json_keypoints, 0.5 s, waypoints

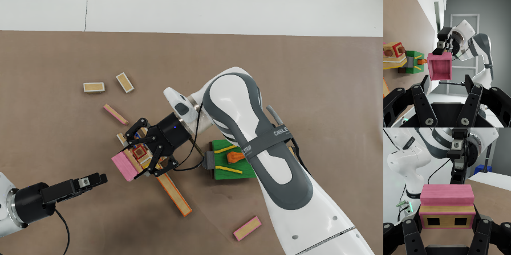R 450 137 266, -60 79 -14, 80 60 1, 64. L 420 192 296, 36 -93 -12, 5 -11 99, 67. Camera 452 1 864, 15 -2 -99, 0 -100 2
{"right": {"points": [521.2, 42.4, 282.5, 416.1, 112.1, 265.9, 483.3, 162.8, 266.7]}, "left": {"points": [377.2, 303.3, 310.4, 422.3, 187.3, 339.0, 417.7, 197.0, 252.4]}}

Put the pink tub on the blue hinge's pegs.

{"right": {"points": [521.1, 42.7, 282.7, 432.3, 124.6, 266.3, 466.9, 150.7, 266.7]}, "left": {"points": [380.3, 304.3, 295.7, 427.7, 189.0, 323.8, 421.5, 198.5, 237.0]}}
